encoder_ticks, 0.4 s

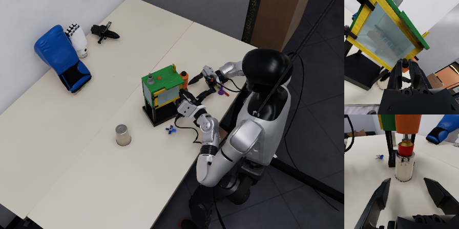R joints -30 -63 56 11 56 -22 29, 307 -113 48, 54 79 -30, 83 -56 0, 75. L joints -24 37 -55 -34 -67 -24 37, 297 11 173, 90 -43 4, -32 -61 72, 13. Camera -96 729 1237, 29 -48 -83, -85 -52 0
1703,1336,2689,2174,2690,1800,2373,75,1775,2474,1425,1658,1285,1772,2473,13

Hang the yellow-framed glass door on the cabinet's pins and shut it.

1674,1320,2694,2202,2659,1798,2432,69,1774,2473,1422,1659,1284,1773,2472,40
